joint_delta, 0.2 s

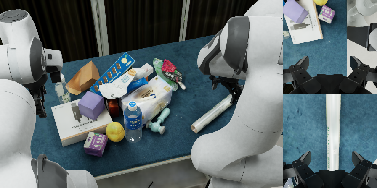R joints -23 3 3 -151 2 152 -7, 399 -394 95, -2 3 -100, -87 -49 0, 85. L joints 0 -40 1 -154 1 112 46, 323 252 306, -3 0 -100, -100 2 3, 85. Camera -374 90 1158, 62 -13 -78, -20 -98 0

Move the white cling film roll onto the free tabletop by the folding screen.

R502423501487507436500499
